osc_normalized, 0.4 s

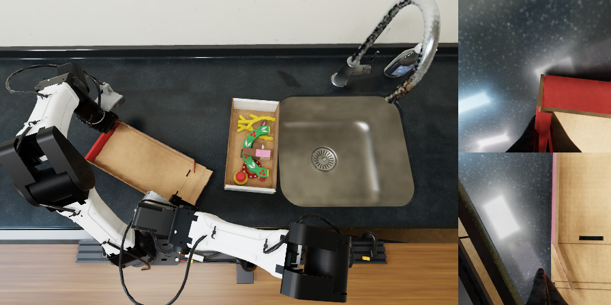R 102 174 60, 12 35 -93, 90 -43 -4, 0. L 384 397 31, 0 2 -100, -47 -88 -2, 8. Camera 90 1 780, 26 1 -96, 0 -100 -1

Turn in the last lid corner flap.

[-0.002, -0.002, -0.002, 0.000, 0.000, 0.000, 1.00, 0.000, 0.000, 0.000, 0.000, 0.000, 0.000, 1.00]
